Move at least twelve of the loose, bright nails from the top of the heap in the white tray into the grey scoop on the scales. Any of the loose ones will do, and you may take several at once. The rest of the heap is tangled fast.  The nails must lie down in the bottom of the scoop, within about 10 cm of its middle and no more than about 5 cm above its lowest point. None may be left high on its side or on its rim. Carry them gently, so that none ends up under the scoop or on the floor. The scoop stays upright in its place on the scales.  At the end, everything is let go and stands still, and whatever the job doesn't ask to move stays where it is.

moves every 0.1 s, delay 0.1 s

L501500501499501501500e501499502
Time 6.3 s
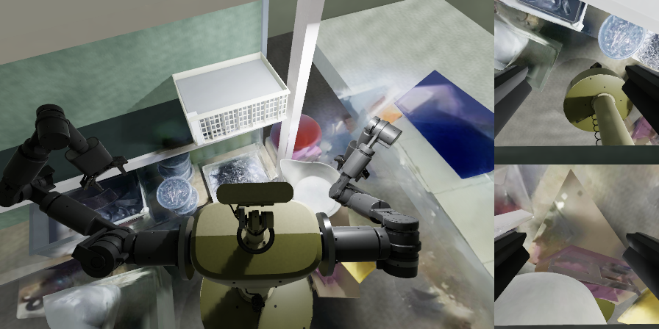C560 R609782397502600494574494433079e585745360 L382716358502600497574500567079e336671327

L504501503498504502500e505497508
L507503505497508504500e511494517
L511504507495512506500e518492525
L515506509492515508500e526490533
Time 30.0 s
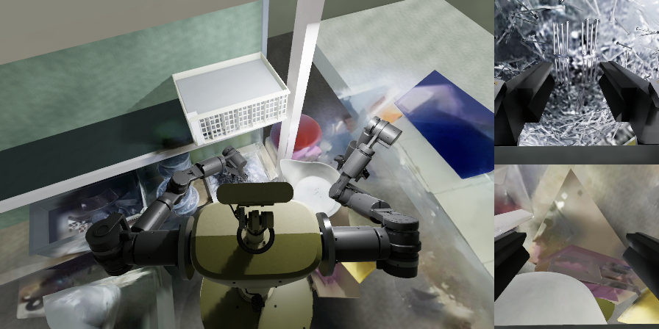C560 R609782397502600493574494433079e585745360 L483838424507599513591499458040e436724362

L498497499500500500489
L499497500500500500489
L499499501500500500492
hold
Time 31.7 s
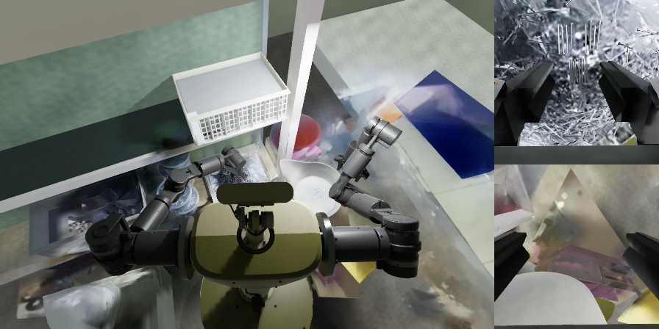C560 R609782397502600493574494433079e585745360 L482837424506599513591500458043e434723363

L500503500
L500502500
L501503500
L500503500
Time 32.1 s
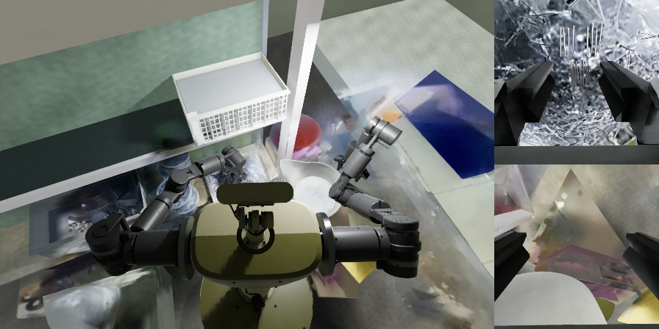C560 R609782397502600493574494433079e585745360 L482837425506599513591500458043e435724362

L501503499
L500502500
L500503500
L501503500
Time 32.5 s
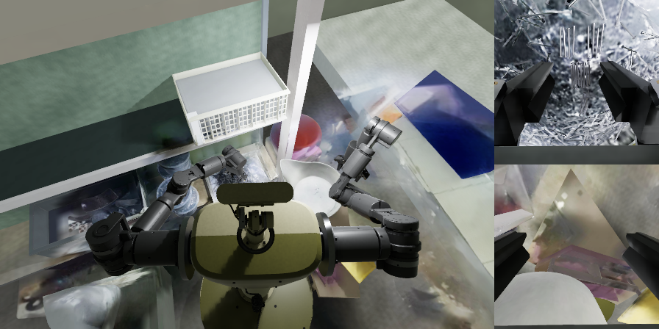C560 R609782397502600493574494433079e585745360 L482838425506599513591500458043e437724361

L500500500
L500500500
L501500500
L500499499
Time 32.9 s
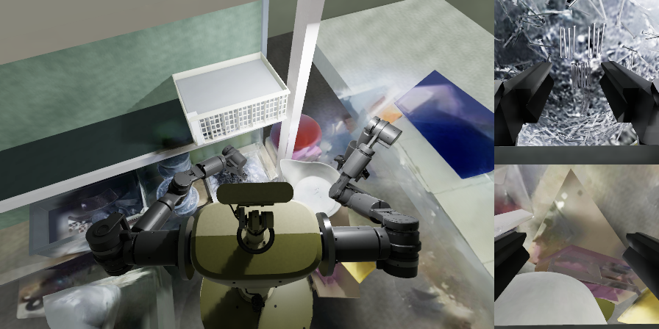C560 R609782397502600493574494433079e585745360 L482838425506599513591500457045e437725361

L499498499
hold
hold
hold
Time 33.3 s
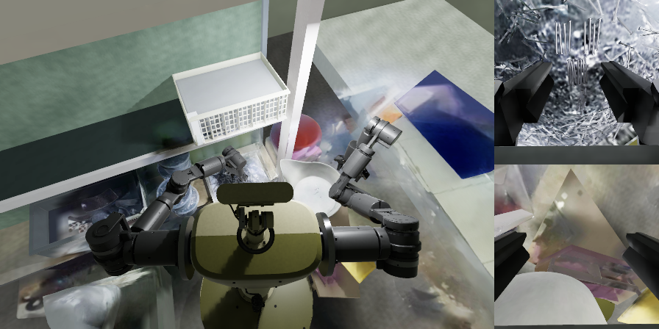C560 R609782397502600493574494433079e585745360 L482838424506599513591499458045e436724362

L500500500500501500494
L500499500500501500494
L500498500500500500489
L500498500500500500489
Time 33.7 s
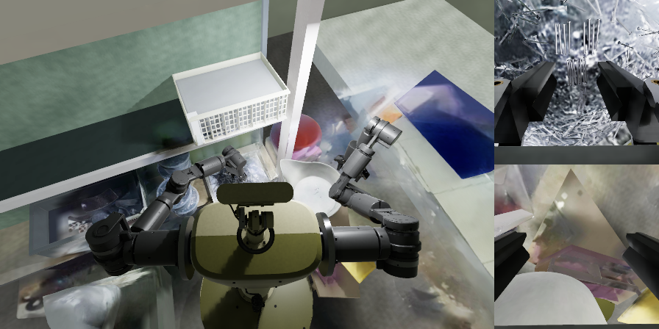C560 R609782397502600493574494433079e585745360 L482838424507599513590499457038e435724362

L500499500500500500489
L500500500500500500491
L500500500500500500495
hold
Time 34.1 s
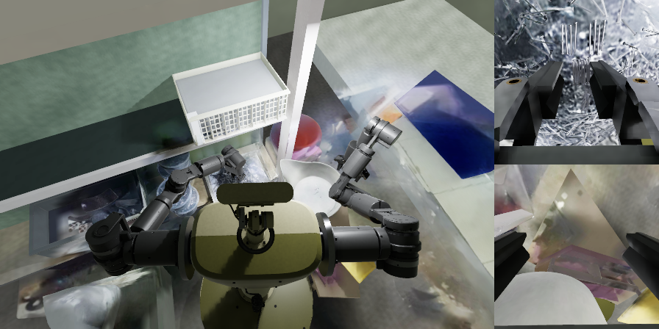C560 R609782397502600493574494433079e585745360 L481837424506599513591500458024e435724363

hold
hold
L500500500500500500478
L501500500500500500478
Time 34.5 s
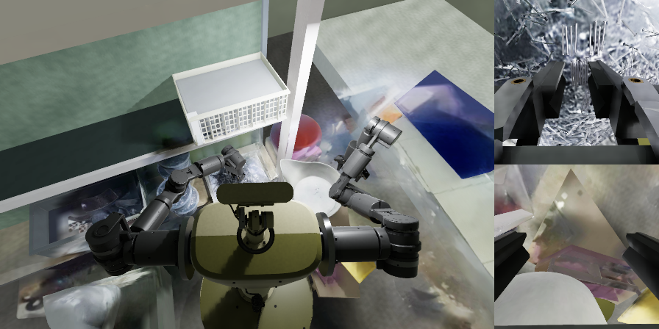C560 R609782397502600493574494433079e585745360 L481837424506599513591500458017e435724363

L500500500500500500488
L500500500500500500495
L500500500500500500495
L500500500500500500495
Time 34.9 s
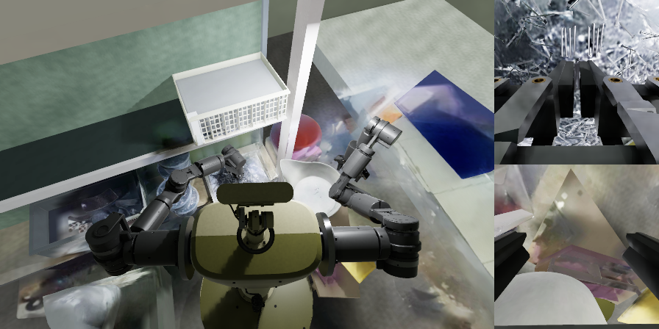C560 R609782397502600493574494433079e585745360 L482837425506599513590500457005e435723363

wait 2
L500500500500504501495
L500500500501508501495
L501500499500501500495e497499502
L500500500499493499495
L501500500499491499495
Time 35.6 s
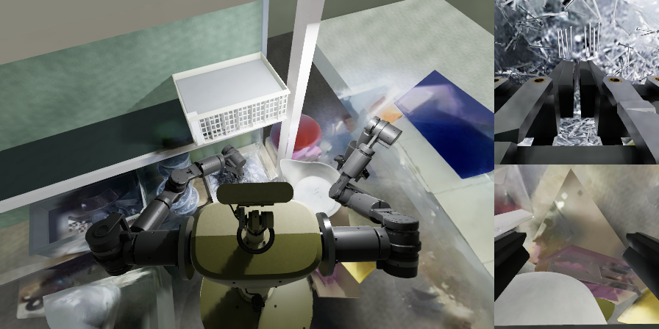C560 R609782397502600493574494433079e585745360 L482837424507599513589500455005e435723363

L500500500500491499495
L500500499500499500495e495498503
L499500500501508501495
L500500500500505500496
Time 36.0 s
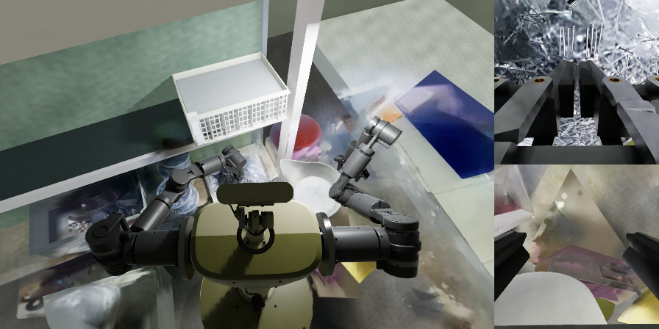C560 R609782397502600493574494433079e585745360 L482837424506599513591500459005e435723363

hold
hold
hold
hold
